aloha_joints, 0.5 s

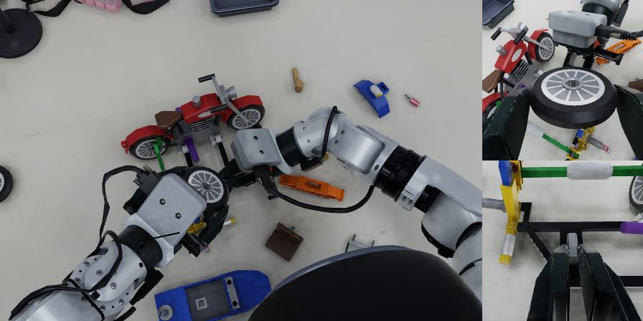R joints -45 -32 44 19 22 7 55, 280 21 35, -2 87 -50, 100 5 4, 8. L joints -29 83 -28 -50 -70 31 4, 240 55 144, 52 -69 -50, -84 -52 -16, 64. Camera 76 54 684, 33 -10 -94, -28 -96 0
[-0.510, 1.443, -0.496, -0.880, -1.226, 0.546, 0.074, 0.78, -0.786, -0.560, 0.774, 0.329, 0.389, 0.122, 0.955, 0.10]

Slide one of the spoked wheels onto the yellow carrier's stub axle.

[-0.459, 1.572, -0.470, -0.812, -0.863, 0.312, -0.342, 0.63, -0.786, -0.560, 0.774, 0.329, 0.389, 0.122, 0.955, 0.00]
